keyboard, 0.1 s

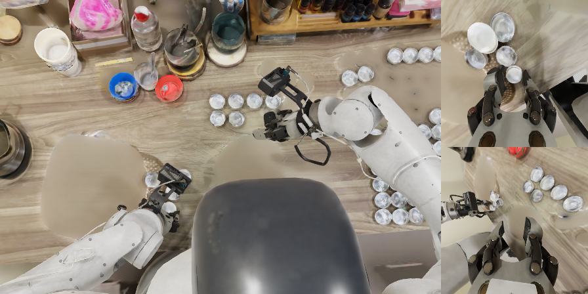R 91 1202 227, -71 70 0, 58 59 56, 42. L -122 1323 62, 19 94 28, 82 1 -57, 34. Camera 1342, 0 99 16, 100 0 0

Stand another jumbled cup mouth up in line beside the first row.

R> a1 r2 w1 k1 j1 L> r5 x3
